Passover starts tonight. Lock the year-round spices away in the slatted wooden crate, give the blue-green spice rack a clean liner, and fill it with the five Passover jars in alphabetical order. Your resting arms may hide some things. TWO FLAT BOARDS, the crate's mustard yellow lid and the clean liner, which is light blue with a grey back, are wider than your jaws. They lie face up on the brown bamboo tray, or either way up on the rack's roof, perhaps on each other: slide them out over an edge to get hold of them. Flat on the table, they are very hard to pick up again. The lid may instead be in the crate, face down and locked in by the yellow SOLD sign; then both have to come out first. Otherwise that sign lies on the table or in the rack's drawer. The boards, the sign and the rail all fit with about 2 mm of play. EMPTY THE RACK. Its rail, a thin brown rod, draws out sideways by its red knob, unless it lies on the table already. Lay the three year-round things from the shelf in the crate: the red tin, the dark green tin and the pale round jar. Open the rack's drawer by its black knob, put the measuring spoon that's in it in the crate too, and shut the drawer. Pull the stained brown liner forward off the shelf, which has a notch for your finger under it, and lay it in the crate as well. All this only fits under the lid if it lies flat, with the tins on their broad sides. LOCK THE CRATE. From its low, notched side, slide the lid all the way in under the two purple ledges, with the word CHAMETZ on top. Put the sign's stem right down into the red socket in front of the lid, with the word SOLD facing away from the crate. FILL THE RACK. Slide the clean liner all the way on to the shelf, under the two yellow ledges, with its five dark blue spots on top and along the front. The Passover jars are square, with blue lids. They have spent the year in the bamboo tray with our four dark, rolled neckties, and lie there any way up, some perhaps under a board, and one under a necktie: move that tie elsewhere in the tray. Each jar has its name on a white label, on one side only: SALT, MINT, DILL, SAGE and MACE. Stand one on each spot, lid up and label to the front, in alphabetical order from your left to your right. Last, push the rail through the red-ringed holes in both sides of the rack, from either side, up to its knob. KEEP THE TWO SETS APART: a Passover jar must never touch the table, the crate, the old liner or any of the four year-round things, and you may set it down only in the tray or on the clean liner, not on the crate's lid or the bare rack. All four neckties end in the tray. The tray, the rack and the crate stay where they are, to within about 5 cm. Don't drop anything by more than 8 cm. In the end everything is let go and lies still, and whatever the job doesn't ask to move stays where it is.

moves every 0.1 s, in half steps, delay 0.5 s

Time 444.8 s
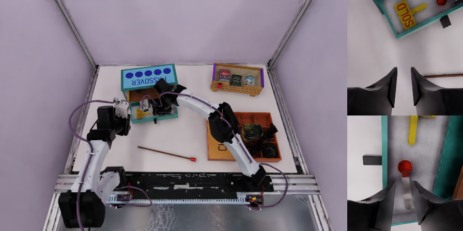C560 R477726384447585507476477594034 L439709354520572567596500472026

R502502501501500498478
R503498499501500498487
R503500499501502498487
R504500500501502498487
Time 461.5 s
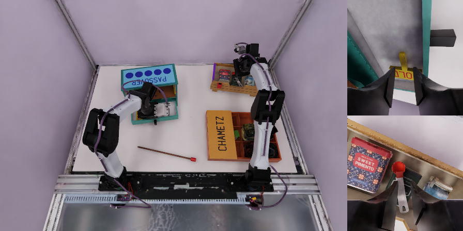C560 R590718443490578562597493525025 L456725379509596525500525403033

L502500505
L502500505
L502500505
L502500505
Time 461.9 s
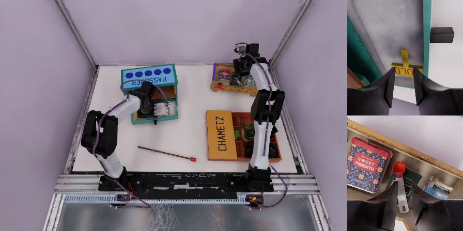C560 R590718443490578562597493525025 L457724380510596527501527404033

L502500505
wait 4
L499508497495500502500
L499514493492500503500
L499514493491500504500
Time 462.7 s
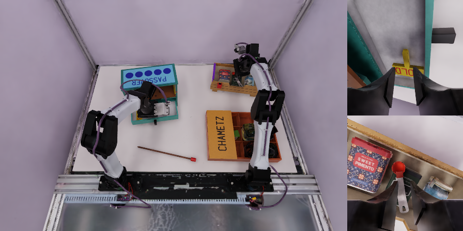C560 R590718443490578562597493525025 L457724380510596528501528404033

L498522490488500505500
L497526487487500504500
L495524488487498504500
L494524490489498503500
L494524495492498503500
L494522495492500503500
L494520495492500503500
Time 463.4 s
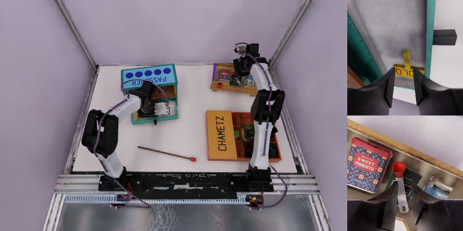C560 R590718443490578562597493525025 L457725380509596527500527404033

L495516497495500502500
L495514497
L495512497
L495512497
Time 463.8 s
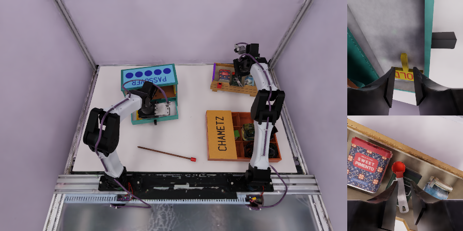C560 R590718443490578562597493525025 L457726380509597524501524403033

L495510497
L497508496
L499504497
hold
hold
